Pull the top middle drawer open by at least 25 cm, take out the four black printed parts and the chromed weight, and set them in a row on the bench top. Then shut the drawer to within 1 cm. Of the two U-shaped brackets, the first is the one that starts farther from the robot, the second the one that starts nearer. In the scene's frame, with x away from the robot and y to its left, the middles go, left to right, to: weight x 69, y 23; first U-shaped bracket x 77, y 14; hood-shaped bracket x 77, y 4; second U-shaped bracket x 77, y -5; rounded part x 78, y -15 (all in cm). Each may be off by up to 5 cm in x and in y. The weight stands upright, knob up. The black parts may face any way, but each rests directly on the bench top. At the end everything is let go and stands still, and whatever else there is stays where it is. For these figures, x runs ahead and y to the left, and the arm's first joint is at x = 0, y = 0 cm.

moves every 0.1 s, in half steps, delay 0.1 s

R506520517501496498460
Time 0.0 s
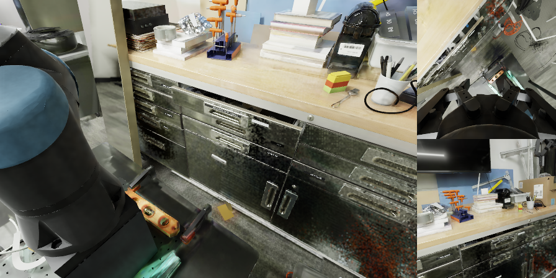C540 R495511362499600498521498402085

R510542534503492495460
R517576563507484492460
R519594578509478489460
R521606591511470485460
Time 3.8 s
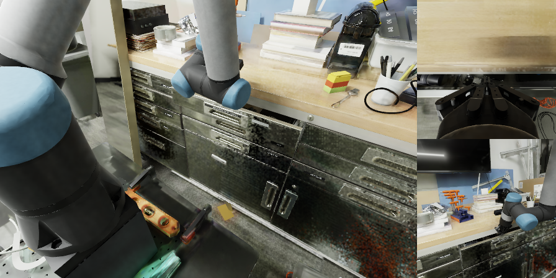C540 R519606431526589538583500444001

R480498467
R472498456
R453500429493500505499
R441500410485500510499
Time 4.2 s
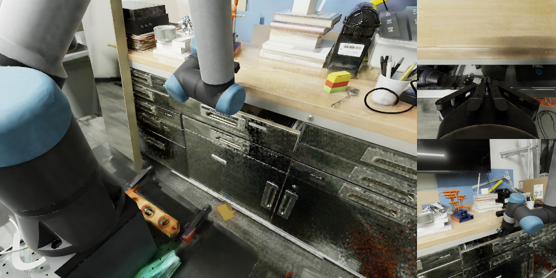C540 R514606424526589538583500444001

R428500389476500518499
R426498385472500521499
R423498381469500521499
R423498381467500520499
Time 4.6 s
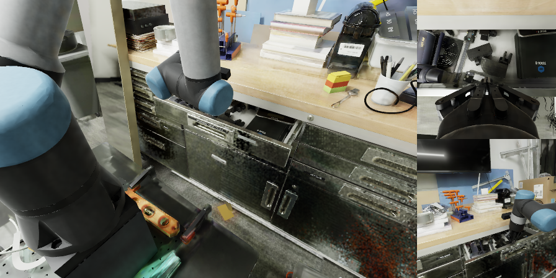C540 R500606403514597521583500444001

R425498382469500521499
R426496385470500520499
R433496396479500513499
R440498405485500510499
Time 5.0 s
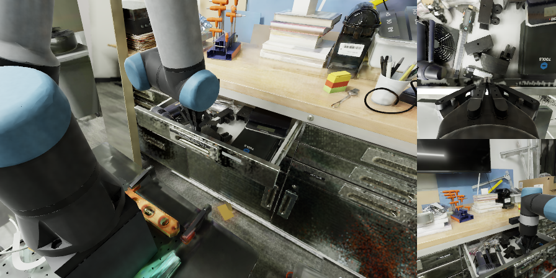C540 R485606382502600503583500444001

R452498423494502503499
R459498435
R473498454
R482498464
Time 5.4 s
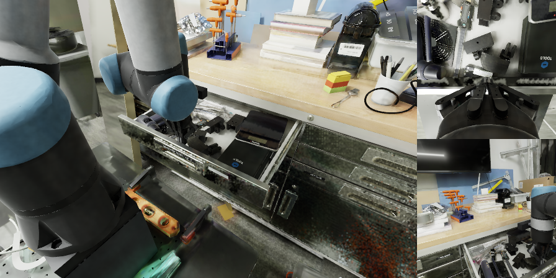C540 R477606370500600500583500444001

R492498482
R498498492
R503498502
R503498502
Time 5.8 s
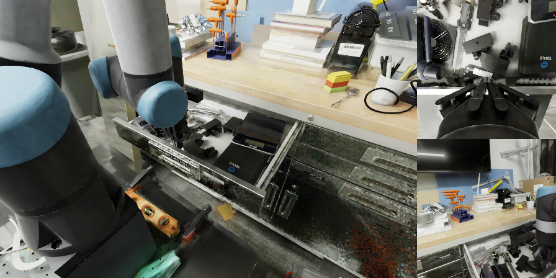C540 R475606367500600499583500444001

R504498500
hold
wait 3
R512494523502496501499
R522488545
